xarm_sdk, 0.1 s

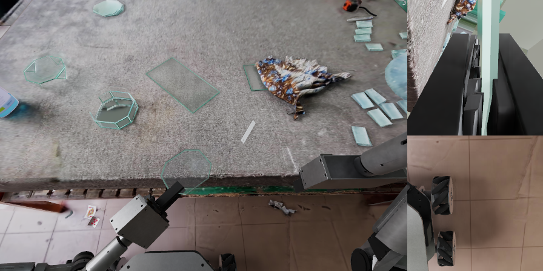R 346 -453 113, 3 -1 -100, -1 -100 1, 72. L 360 -103 54, 70 -72 -1, 26 25 93, 3. Camera 241 -165 580, 48 -2 -88, -2 -100 1
right.set_servo_cartesian([346.2, -453.1, 113.2, 179.4, -1.6, -0.6])
right.set_gripper_position(847)
left.set_servo_cartesian([360.1, -102.6, 53.7, 90.3, 21.0, 44.1])
left.set_gripper_position(35)

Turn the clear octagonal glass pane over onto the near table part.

right.set_servo_cartesian([346.3, -453.1, 113.4, 179.4, -1.7, -0.6])
left.set_servo_cartesian([365.7, -124.8, 35.8, 90.5, 7.9, 41.1])
left.set_gripper_position(0)
